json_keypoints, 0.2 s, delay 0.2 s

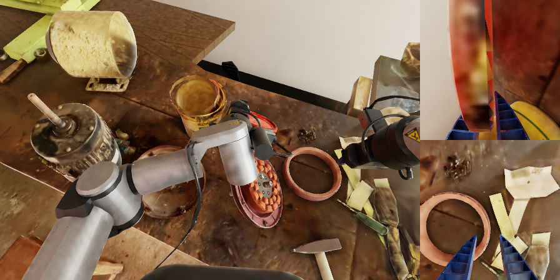R 413 -371 74, 26 1 -97, 0 -100 -1, 35. L 576 -68 65, 79 -4 -61, -58 29 -77, 18. Camera 128 -15 659, 51 2 -86, 5 -100 0
{"right": {"points": [382.1, -372.4, 189.6, 412.9, -343.7, 73.8, 413.1, -399.2, 73.4]}, "left": {"points": [481.4, -62.6, 138.0, 565.4, -62.3, 50.2, 587.2, -73.2, 79.2]}}

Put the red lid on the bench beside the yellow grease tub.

{"right": {"points": [380.8, -372.3, 181.8, 409.9, -345.1, 65.3, 409.8, -400.5, 65.5]}, "left": {"points": [479.9, -63.4, 134.2, 568.4, -65.7, 52.6, 580.0, -71.6, 67.8]}}
